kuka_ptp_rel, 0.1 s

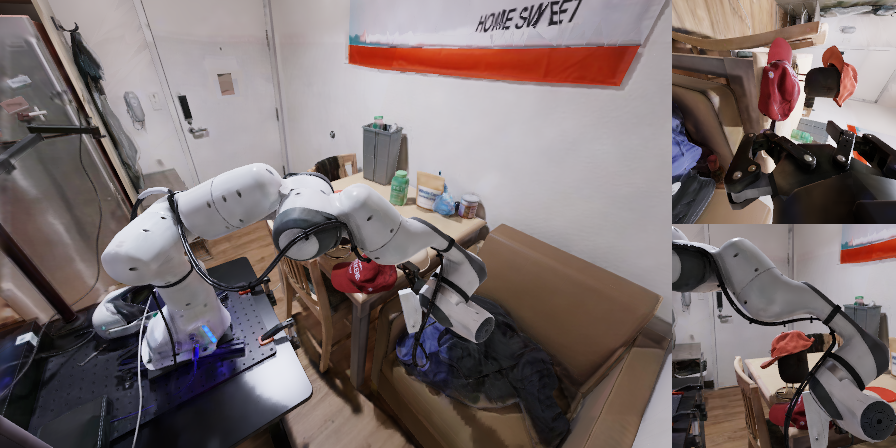R joints -35 64 0 -74 57 91 -61, 615 -154 134, 16 91 -38, -6 39 92, 88. Camera 68 -603 819, 44 70 -57, 85 -53 0

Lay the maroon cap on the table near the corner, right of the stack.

PTP_REL {A1 -0.04, A2 -0.01, A3 0.08, A4 0.01, A5 -0.05, A6 0.01, A7 0.03}
